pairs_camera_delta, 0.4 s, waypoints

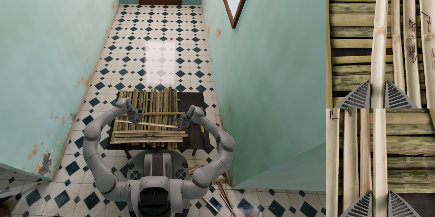R 130 169 1501, -31 46 83, 8 -86 50, 26. L -220 128 1486, 16 51 84, -5 86 -51, 23. Camera 1408, 0 -55 -83

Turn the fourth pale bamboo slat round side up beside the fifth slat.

R: position x=+1 y=-45 z=-5 rotation rx=+23.9 ry=+3.5 rz=-1.8 grip=-18 | L: position x=-2 y=-29 z=+3 rotation rx=+24.1 ry=+3.6 rz=-1.8 grip=-15
